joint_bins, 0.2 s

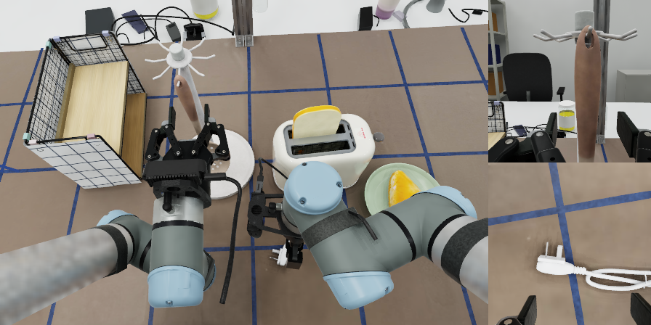R joints 113 -90 130 -131 -91 301, 323 -93 86, 0 0 -100, 99 -16 0, 87. L joints -120 -110 -131 64 119 -2, 498 95 334, 100 2 4, 2 -100 1, 59. Camera 173 -21 803, 42 4 -90, -2 -100 -6

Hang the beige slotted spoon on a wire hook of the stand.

128 128 128 128 128 128 254 125 130 124 130 131 128 254
